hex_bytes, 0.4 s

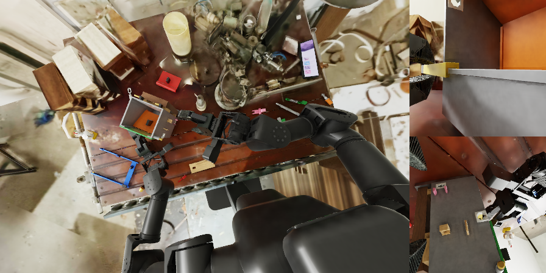R -101 569 60, -80 58 13, -49 -77 41, 95. L -360 640 63, -50 0 86, 1 100 1, 14. Camera 700, -1 100 0, 100 1 0

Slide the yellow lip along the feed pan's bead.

8008008008008008000008408017AF800800800FFF
